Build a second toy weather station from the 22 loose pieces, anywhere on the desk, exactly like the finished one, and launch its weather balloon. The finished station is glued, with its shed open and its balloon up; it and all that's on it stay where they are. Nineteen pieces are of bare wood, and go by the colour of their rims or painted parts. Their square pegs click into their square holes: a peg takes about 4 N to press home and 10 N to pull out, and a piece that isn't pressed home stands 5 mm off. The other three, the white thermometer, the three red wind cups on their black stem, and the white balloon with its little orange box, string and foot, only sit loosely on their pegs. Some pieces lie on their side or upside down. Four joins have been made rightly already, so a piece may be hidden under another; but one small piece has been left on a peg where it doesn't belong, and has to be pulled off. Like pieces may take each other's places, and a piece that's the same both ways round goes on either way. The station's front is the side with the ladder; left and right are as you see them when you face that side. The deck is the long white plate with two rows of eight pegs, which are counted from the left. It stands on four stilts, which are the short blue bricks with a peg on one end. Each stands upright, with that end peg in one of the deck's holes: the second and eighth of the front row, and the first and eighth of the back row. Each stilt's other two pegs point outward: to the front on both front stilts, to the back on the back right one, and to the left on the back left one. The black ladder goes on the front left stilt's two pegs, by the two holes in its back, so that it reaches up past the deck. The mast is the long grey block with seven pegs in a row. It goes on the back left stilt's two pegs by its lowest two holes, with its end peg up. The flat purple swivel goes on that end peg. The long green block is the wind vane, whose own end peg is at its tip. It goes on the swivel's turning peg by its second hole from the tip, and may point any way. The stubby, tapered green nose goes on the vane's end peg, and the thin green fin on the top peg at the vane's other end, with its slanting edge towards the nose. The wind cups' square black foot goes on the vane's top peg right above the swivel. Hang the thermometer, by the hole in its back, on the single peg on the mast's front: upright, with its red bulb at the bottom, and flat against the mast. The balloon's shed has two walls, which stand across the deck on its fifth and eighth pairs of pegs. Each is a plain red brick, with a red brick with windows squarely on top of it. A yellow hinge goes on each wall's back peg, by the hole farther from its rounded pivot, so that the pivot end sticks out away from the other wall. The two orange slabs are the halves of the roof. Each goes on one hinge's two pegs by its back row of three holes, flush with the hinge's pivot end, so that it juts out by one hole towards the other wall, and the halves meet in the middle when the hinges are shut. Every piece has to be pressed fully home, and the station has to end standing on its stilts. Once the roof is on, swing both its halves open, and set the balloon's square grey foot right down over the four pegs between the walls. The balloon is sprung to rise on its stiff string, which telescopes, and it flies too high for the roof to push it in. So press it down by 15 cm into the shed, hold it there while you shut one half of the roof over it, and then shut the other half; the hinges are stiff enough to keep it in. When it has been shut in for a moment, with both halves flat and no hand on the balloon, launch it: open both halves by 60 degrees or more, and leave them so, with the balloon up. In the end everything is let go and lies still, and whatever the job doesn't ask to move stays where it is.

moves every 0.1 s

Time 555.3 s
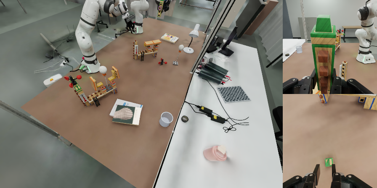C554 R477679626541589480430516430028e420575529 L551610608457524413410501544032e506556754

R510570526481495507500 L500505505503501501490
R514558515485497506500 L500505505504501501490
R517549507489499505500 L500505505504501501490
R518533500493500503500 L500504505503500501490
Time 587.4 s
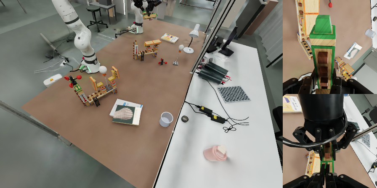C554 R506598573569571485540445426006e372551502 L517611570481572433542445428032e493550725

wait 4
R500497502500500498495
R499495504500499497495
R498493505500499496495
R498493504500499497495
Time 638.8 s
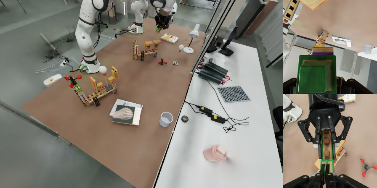C554 R543619538496585552585530458006e429570504 L544628544452535420587526459032e518560690

R498506499502501501495 L500496500
R498506499502499499495 L500496500
R498505500 L500496501
R498505500500499499495 L500496500
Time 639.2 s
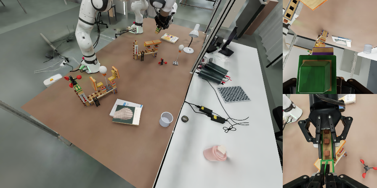C554 R543620538497585553586530458006e428570504 L544628544452535420587526459032e518560690

R499505500499500501495 L500496500
R499505500499501502495 L500496500
R499505500 L500496500
R499505500 L501496500
R499505500 L501496500
R499505500 L500496500
R499505500 L501496500
R499505500 L501496500
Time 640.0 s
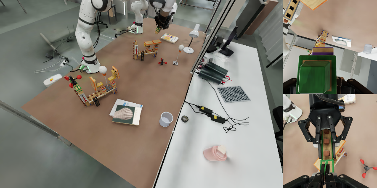C554 R543620538497585553586530458006e428569504 L544628544452535420587527459032e518560690

R499505500 L501496500
R499505500 L501496500
R499505500 L501496500
R499505500 L501496500
R499505500 L501496500
R499505500 L501496500
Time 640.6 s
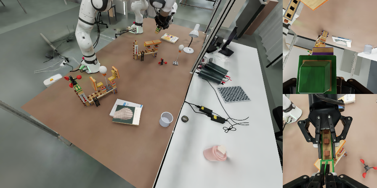C554 R543620538497585553585530458006e428569504 L544628544452535420587527459032e518560690

R499505500 L501496500
R499505500 L501496500
R499505500 L501496500
R499505500 L501496500
R499503499 L500498500
R500501499 L500500501
R500498499 L500503501500500500490
R501496498499500500495 L499506502
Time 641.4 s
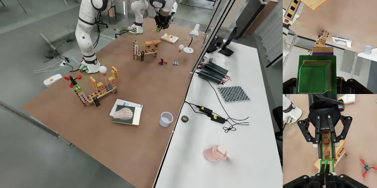C554 R543619538497585553585530457006e428569504 L544628544452535420587527459032e518560691

R501497498 L499506502
R501497498 L499507501
R500498498 L499507501
R500498498 L498508501
R500498498 L498508501
R500498498 L498508501
R500498498 L499508501
R500498498 L499508501
R500498498 L499508501
R500498498 L499508501
R501499498 L499508501
R501499498 L499508502
R501499498 L499508501
R501499498 L499508501
R501499498 L499508501
L500505502
R500499499 L500501502
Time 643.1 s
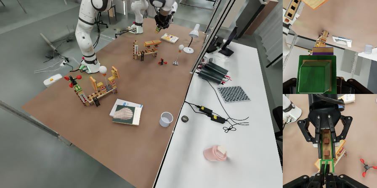C554 R543619538497585552585530457006e428569504 L544627544451535420587527459032e518560691

R500499499500500500514 L500501502
R500499499500500500513 L500501502
R500499499500500500513 L500501502
R503497502 L499503501
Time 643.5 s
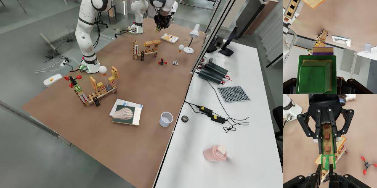C554 R542619537495586551585530457019e428569504 L545626545452535419587526459032e518560691

R505496503 L496506500
R505496504 L495508500
R505496504 L495508500
R505496504 L495508500
R505496504 L495508500
R505496504 L495508500
R505496504 L495508500
R505488499 L495507500
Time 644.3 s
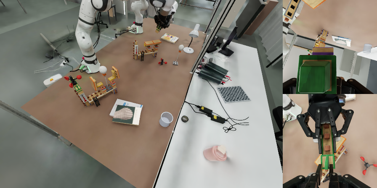C554 R542619537495586551585530457019e428569503 L545626545452535420587527459032e518560691

R505480494 L496506500
R499478486502500499500 L498504499
R493479480502498499500 L499503499
R479498478504495498500 L500502499
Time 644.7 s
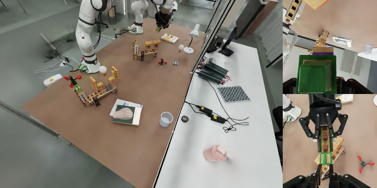C554 R543614532497586551586528457019e427569501 L544627545452535420587527459032e518560691

R466516477506491496500 L500502499
R451535477507487494500 L500502499
R441548476508486492500 L500502499
R432555479509485491500 L500502499
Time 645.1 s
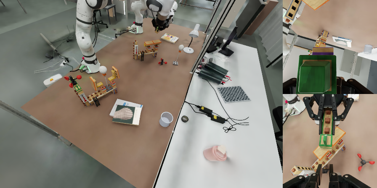C554 R536623523497583555591525468019e420563498 L544627545452535420587527459032e518560691

R426557481510485491500 L500502499
R424557482510485491500 L486505498501505497490
R425556481509486490500 L473508497501509495490
R428555480509486489500 L452512496500516492490
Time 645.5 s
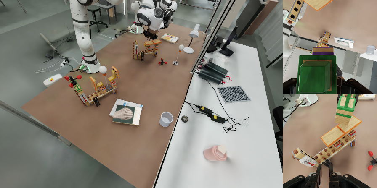C554 R519641516495578562597519483019e409557493 L539628545449536422586526456032e517560691

R430554479509486488500 L438515496499521490490
R433551479509487488500 L427518495496526489490
R436549480509488488500 L423519494495528488490
R443543483509490489500 L422519492492530490490
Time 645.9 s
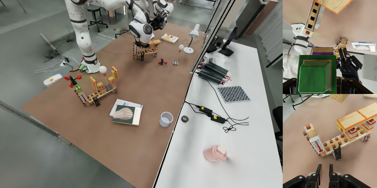C554 R501658508493575566599511499019e402554489 L516633545434540436574518435032e515561688

R450537487509492490500 L422518490491530491490
R459528491508494491500 L425518488489530493490
R467522494507495491500 L427518488488529495490
R478511498505497493500 L436518488487526497490
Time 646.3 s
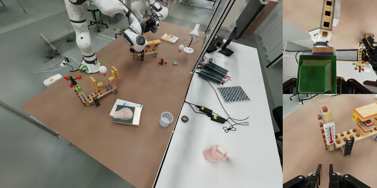C554 R491669503492571570600504507019e401554487 L490637544420538453553508415032e515565680

R486503502504499495500 L444517488488523498490
R492497504503500496500 L465522490491517499490
R494495504503501496500 L481526491493511499490
R494495504503501496500 L495520493495507499490
